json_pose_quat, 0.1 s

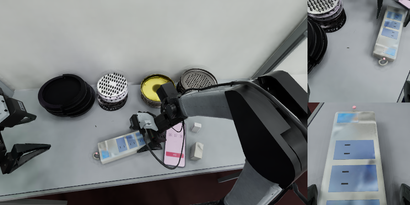R 255 4 31, -19 80 -57, 97 23 0, 90. L 239 246 186, 38 -60 -70, -84 -54 1, 97. Camera 59 1 561, 53 -12 -84, -12 -99 6
{"right": {"position": [0.255, 0.004, 0.031], "rotation": [0.364, -0.550, -0.696, -0.284], "gripper": 0.090}, "left": {"position": [0.239, 0.246, 0.186], "rotation": [0.190, 0.812, -0.439, 0.335], "gripper": 0.097}}

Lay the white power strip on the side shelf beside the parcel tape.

{"right": {"position": [0.249, 0.002, 0.022], "rotation": [0.365, -0.555, -0.694, -0.280]}, "left": {"gripper": 0.098}}
